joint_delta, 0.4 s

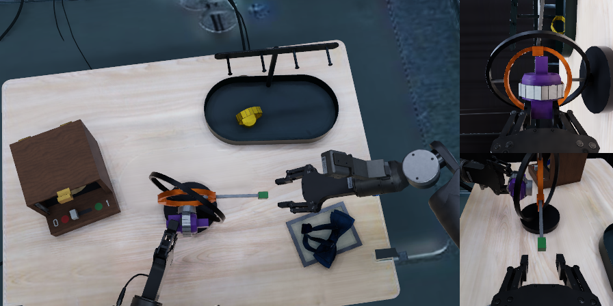R joints 14 55 -38 -88 31 -8 61, 341 -135 111, 7 91 -41, 100 -8 0, 39. L joints 1 49 77 -104 46 41 44, 303 82 106, 91 -41 -1, 0 2 -100, 26. Camera 120 -1 1121, 30 -4 -95, -13 -99 0

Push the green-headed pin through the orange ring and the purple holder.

R500500500500500500500499 L481492493510495488486474
